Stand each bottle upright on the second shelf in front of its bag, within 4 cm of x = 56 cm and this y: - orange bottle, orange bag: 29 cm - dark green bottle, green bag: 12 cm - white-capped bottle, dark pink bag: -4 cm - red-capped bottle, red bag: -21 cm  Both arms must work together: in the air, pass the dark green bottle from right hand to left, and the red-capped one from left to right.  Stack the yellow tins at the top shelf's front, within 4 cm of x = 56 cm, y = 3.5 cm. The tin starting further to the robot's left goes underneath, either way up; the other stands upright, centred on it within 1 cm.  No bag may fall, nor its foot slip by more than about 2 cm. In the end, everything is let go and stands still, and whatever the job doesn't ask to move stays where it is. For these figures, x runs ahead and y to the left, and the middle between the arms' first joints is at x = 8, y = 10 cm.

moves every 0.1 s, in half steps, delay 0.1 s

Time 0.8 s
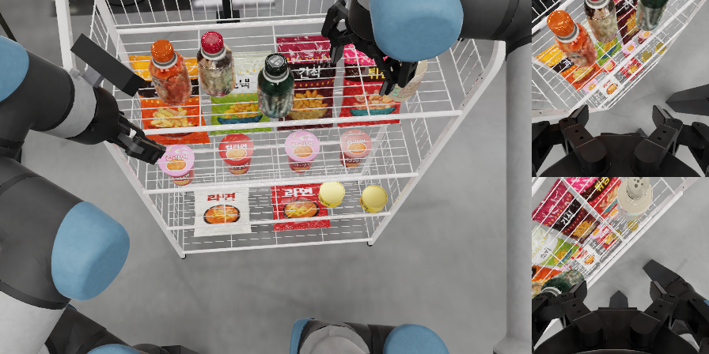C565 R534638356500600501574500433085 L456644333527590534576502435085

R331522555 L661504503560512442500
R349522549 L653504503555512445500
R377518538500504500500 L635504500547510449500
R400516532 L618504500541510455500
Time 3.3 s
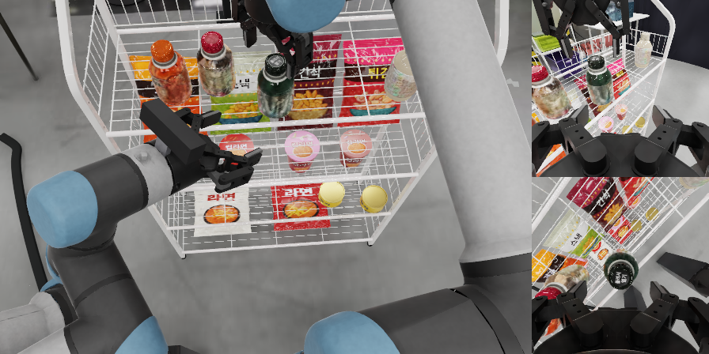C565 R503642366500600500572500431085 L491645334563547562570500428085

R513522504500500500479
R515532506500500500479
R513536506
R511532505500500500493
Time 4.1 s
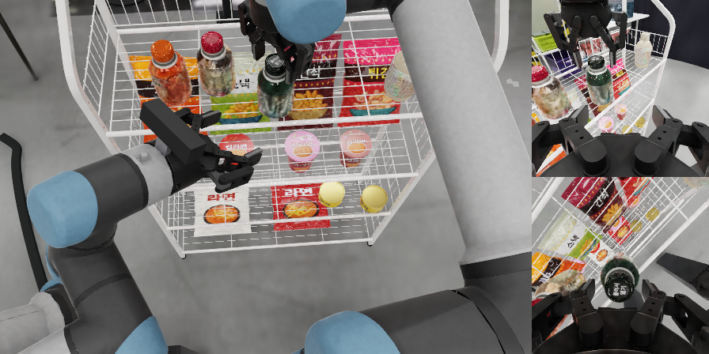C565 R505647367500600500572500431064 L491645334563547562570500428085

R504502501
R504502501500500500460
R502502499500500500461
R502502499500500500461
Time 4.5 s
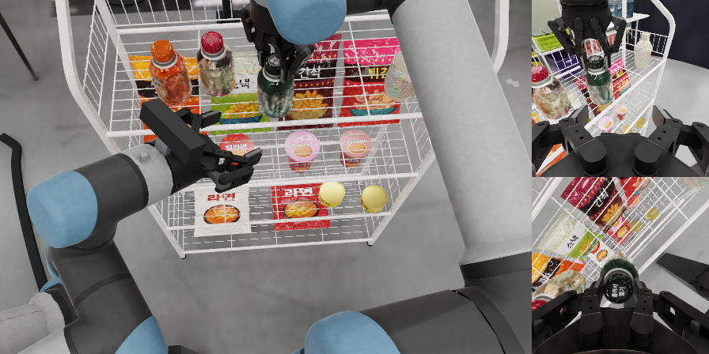C565 R505648367500600500572500431039 L491645334563547562570500428085

R502502499500500500461
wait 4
R502488501
R502474501
R502456501
R500440500
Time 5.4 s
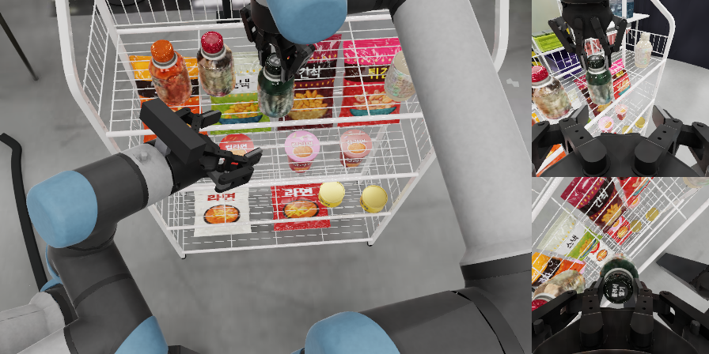C565 R505647367500600500572500431039 L491645334563547562570500428085

R500436500
R500436500
R499452502
R499468502
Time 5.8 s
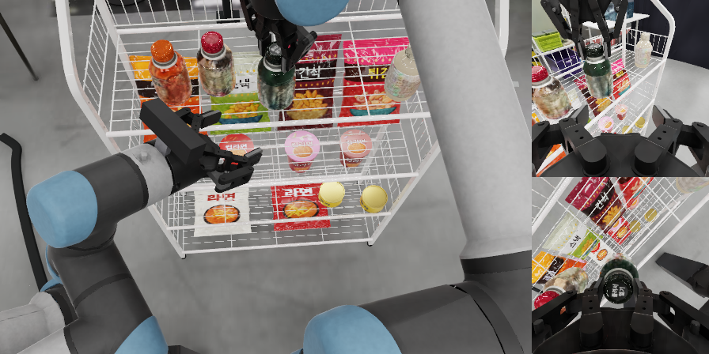C565 R505641367500600499572500431039 L491645334563547562570500428085

R499482502
R499490502
R499494502
R499496502
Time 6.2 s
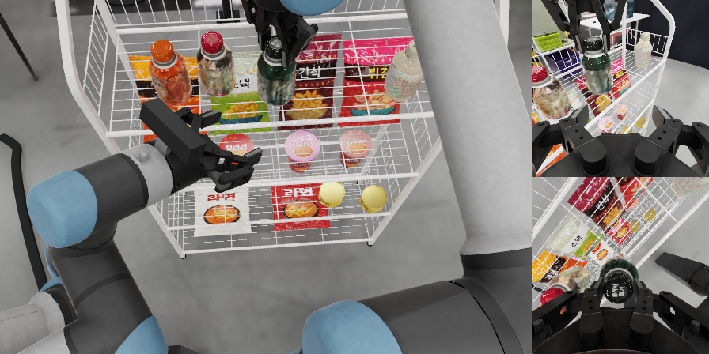C565 R505637367500600499572500431039 L491645334563547562570500428085

R499496502
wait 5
R500498477
R500498454500502500490
R499496423500504500490
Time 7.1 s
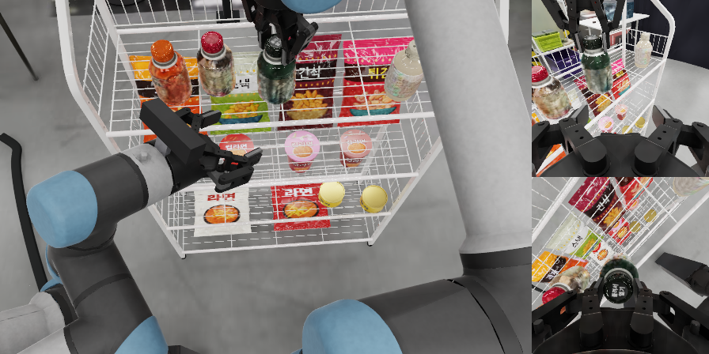C565 R505637367500600500572500431039 L491645334563547562570500428085

R499496400
R498496396500506500490 L513504512
R497496399 L526506526
R498498416 L547510546
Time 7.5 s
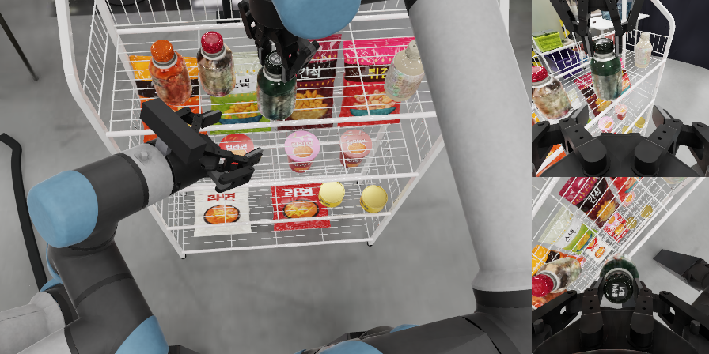C565 R505636359500600500571500430039 L491645334563547562570500428085

R498498433 L563514563
R498500454 L570516569
R500500471 L570516569
R499500481 L560514560
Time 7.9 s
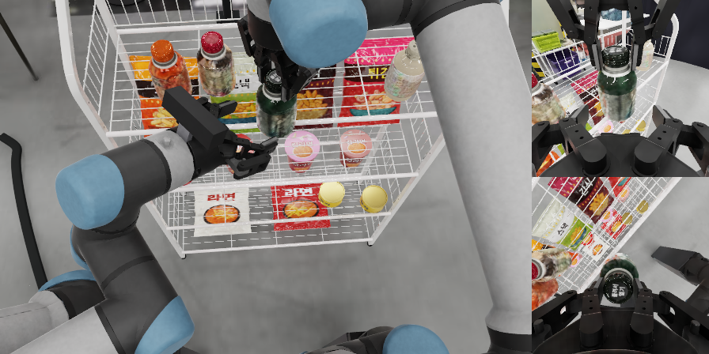C565 R505636349500600500570500429039 L498647341563547562570501428085

R499500489 L552512552
R500500492 L539508540
R500502494 L531506531
R500502494 L519504522501500498460
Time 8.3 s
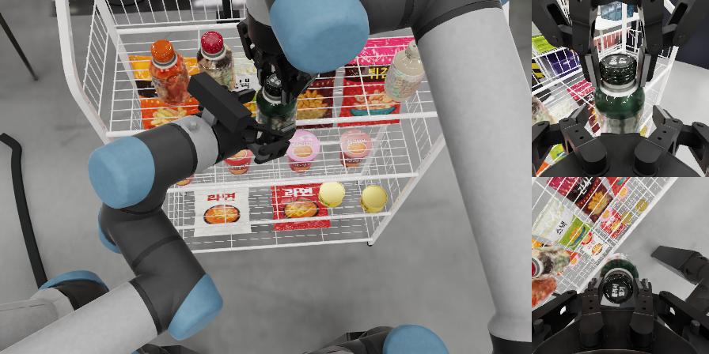C565 R505636348500600500570500428039 L505648347563547562570501428085

R499502496 L511502513501500498460
R499502496 L506500508501500498460
R499500496 L503498505
R499500496 L501498502500500500460
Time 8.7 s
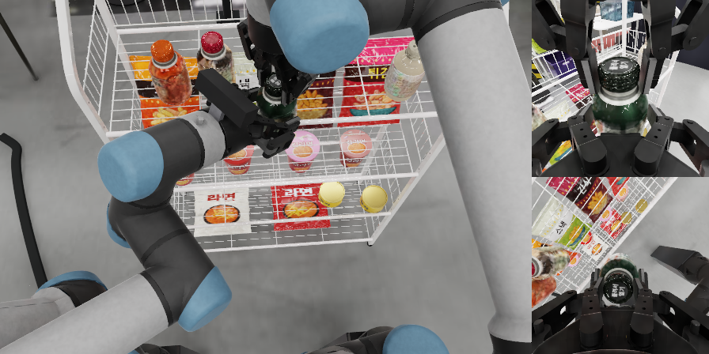C565 R505636348500600500570500428039 L507649349563547562570500428066

R499500496 L499498502500500500460
R499500496 L499498502500500500460
R499500496 L499498502500500500460
R497500495
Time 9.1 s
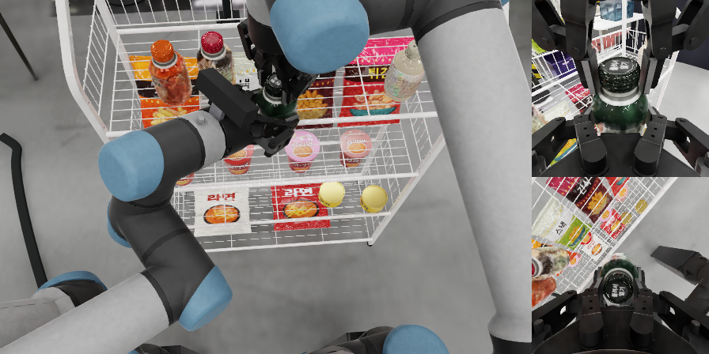C565 R505636348500600500570500428039 L507649349563547561570500428060

R499500496
R499502496
R499502496
R499502496
R499502496
R499502496
R499502496
R499502496
R499502496
R499502498
R499502498
R499502498
R499502498
R499502496
R499502496
R499502498
R499502498500500500519
R499502498500500500519
R499502498500502500519
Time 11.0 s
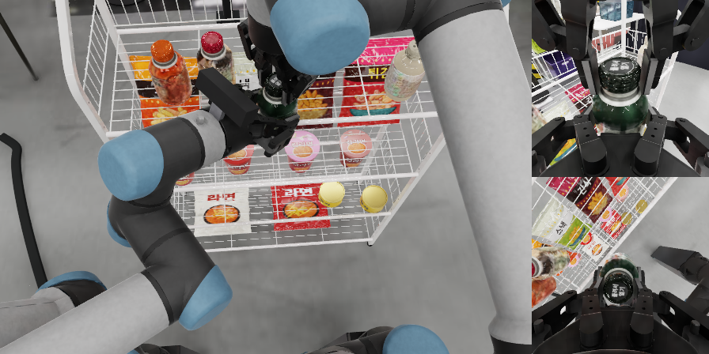C565 R505636348500600500570500428039 L507649349563547561569500428060

R499502496500500500519
R499502498500500500515
R499502498
hold
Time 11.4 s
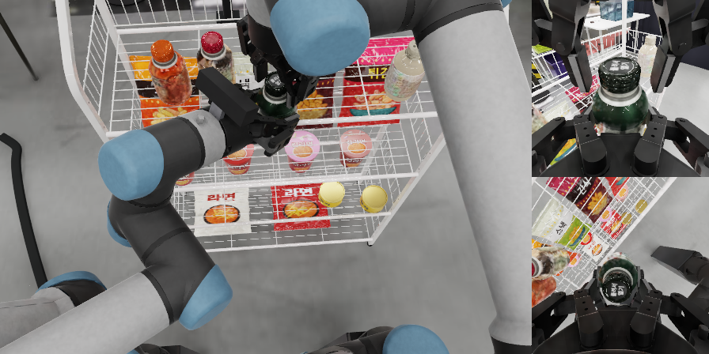C565 R505636347500600500570500428058 L507649349563547561570500428060

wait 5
R502478501500500500527
R504458501502500499527
R522450504508496492527 L480502488500504500490
R538452506514492485527 L463504477500506500490
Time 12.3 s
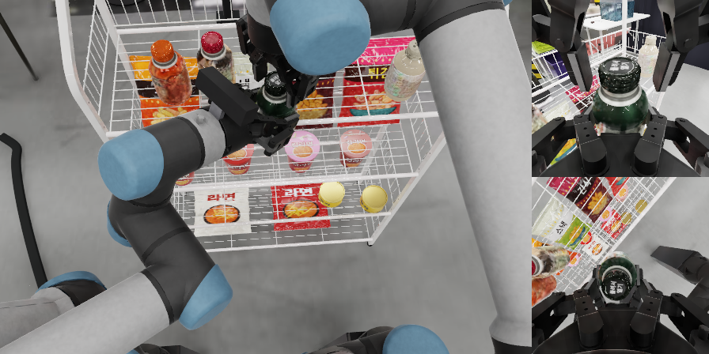C565 R505634347500600500570500428065 L507649349563547561570500428060

R565476512528484475513 L428516459500512500490
R589500515537480465500 L399530445500516500490
R611528519549474458500 L388562442500518500490
R627548521557472452500 L385590443500518500490
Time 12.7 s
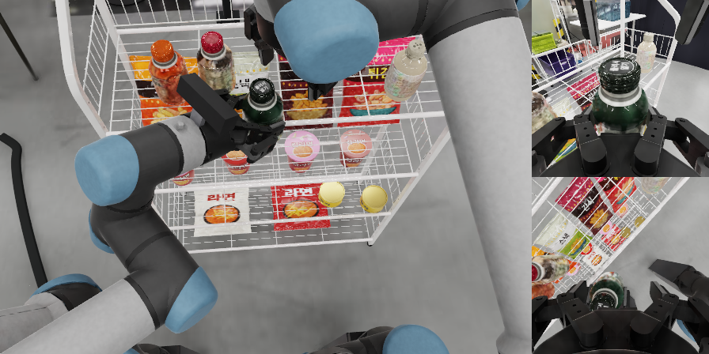C565 R510630348507599508573500431085 L501649346565547560567500426060

R635562521561470451500 L400628456500514500490
R642570521566468450500 L414660468500510500490
R644574521569468453500 L427682480500508500490
R646576520571468453500 L435698486
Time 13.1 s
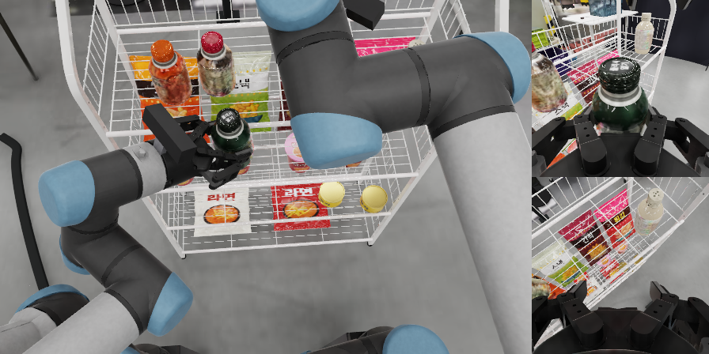C565 R527638351525590537582501443085 L487663340569547555562500422060

R640572518570470457500 L441706490
R635570515567472461500 L443708490499504502490
R620560510559476467500 L446704493
R606554509554478471500 L449698496
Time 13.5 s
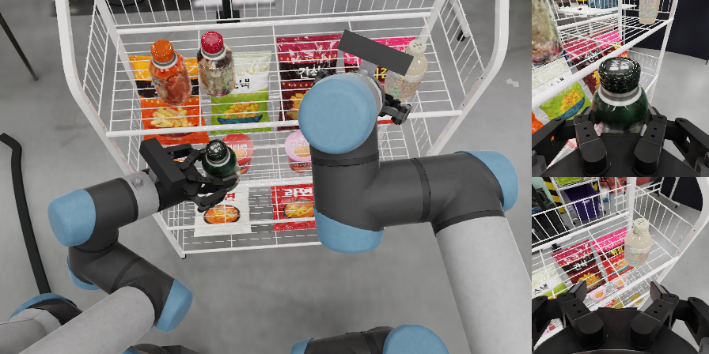C565 R542646354531572562589502453085 L481684340570547554561500420060

R585542507544482477500 L465674515
R569534507536486481500 L480654536
R547522503525490486500 L509620573
R529514502515494492500 L533592605500498500490
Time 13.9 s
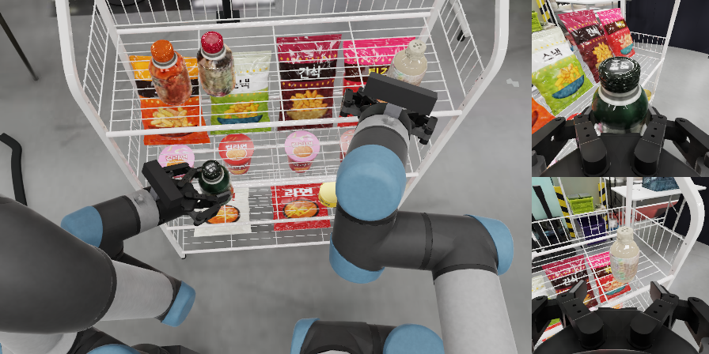C565 R555652355532552579593501463085 L476709342571547553560500420060

R516506500507498496500 L553566629500496500490
R510504501 L566546645500494500490
R506502502 L566538637500494500490
R504500501 L561536625500494500490
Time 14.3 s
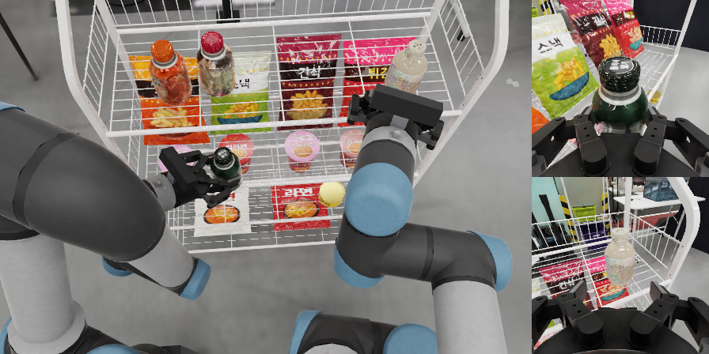C565 R557654355531548582593500464085 L481718357570547554561500421060

L547544592
L534550565
L520550539
L511544520
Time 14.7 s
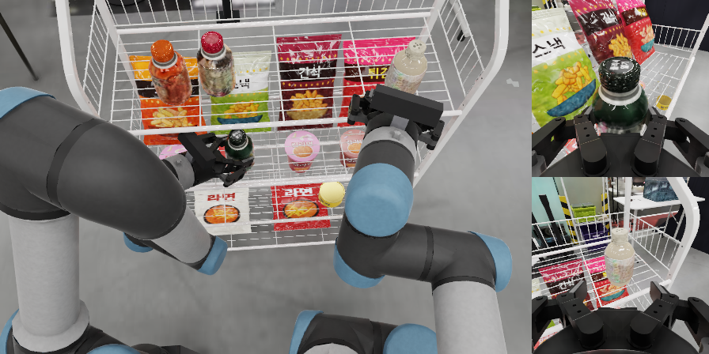C565 R557654355531547582593500464085 L487722369569547556563500422060

L506532510
L503522503
L502514501
L502508499
